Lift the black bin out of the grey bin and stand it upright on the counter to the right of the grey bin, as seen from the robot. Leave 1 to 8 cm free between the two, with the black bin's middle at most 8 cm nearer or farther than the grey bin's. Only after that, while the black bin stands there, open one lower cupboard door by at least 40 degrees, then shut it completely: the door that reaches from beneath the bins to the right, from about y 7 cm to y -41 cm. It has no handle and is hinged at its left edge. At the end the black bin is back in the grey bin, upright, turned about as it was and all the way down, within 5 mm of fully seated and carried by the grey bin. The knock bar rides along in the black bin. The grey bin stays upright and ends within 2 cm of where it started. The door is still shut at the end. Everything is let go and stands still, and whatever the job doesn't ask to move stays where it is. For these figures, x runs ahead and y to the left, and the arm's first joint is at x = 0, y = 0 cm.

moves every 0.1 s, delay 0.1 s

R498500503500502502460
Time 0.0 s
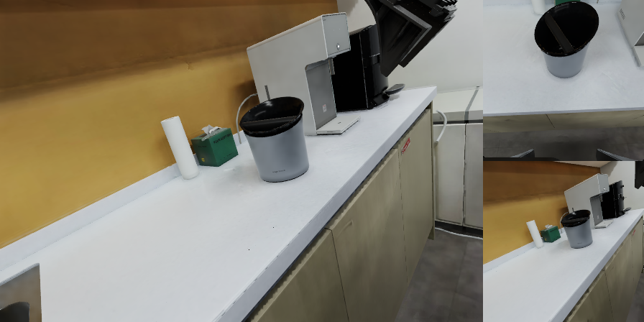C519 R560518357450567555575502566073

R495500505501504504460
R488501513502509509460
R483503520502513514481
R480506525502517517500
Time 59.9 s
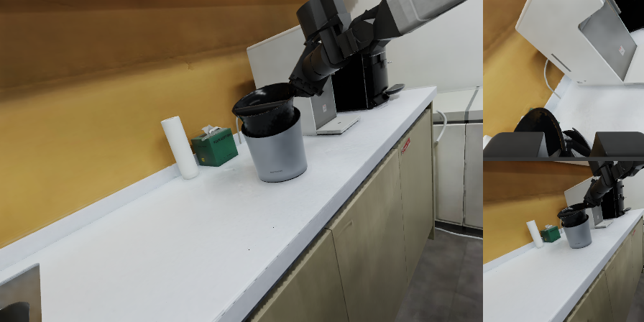C519 R529521412489517598571570496010

R506518498500504499490
R506517498500503499490
R506517498500503499490
R506517498499503498490
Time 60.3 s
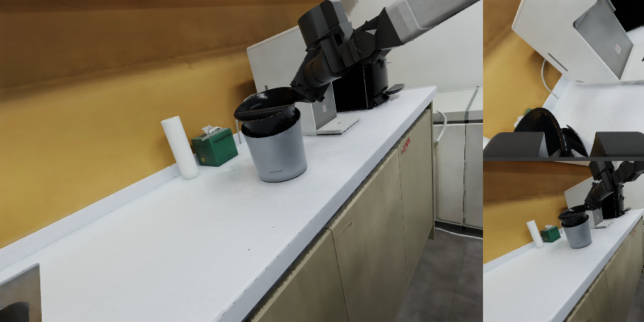C519 R529525412490516598571570495010

R506515498499503498490
R505516498
R505518498
R505517498
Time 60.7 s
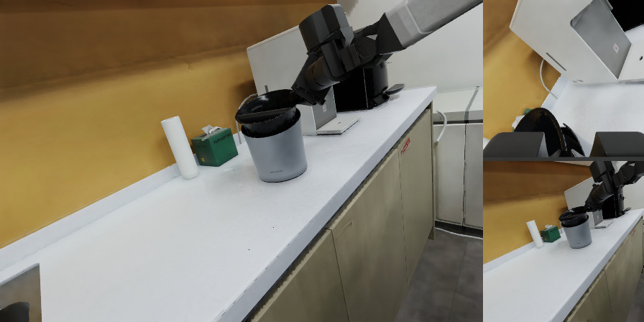C519 R529526412491516598571570495010

R505515499
R505514499
R505514499
R505514499
R505514499
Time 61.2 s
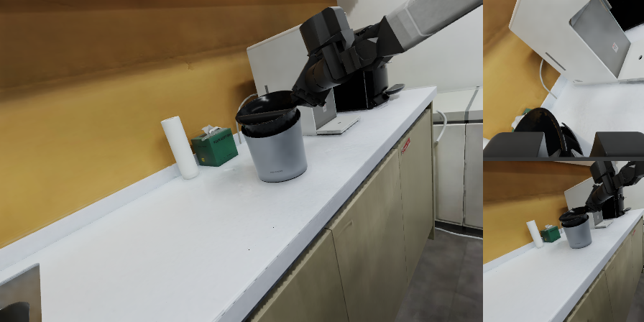C519 R529527412491516598571571495010

R504512499
R503509499
R502506499
R502505500
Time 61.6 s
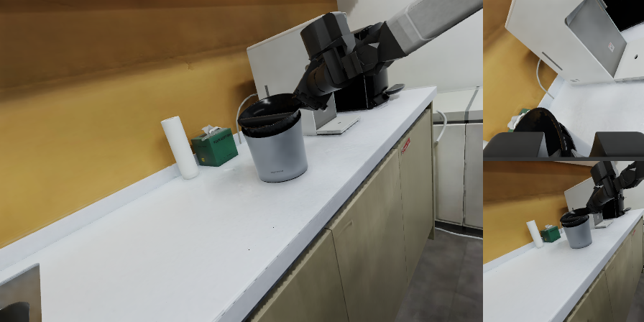C519 R530529411492516598571570494010

R501503500
R501502500
R501502500
R501502500
R501502500
R501502500
R501502500
R501502500
R501502500
R501502500
hold
R500502500500500499514
hold
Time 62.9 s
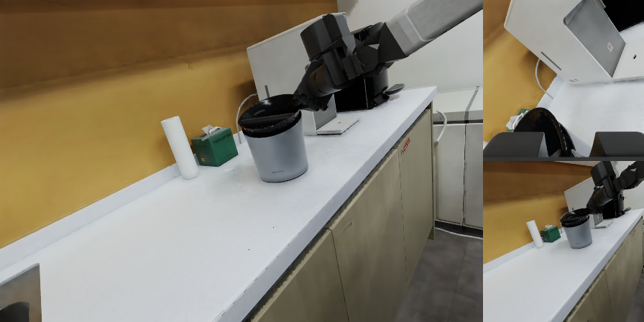C519 R530530411493517598571570493010

hold
R500505499499499499488
R500507498498498498489
R499507498498498498500
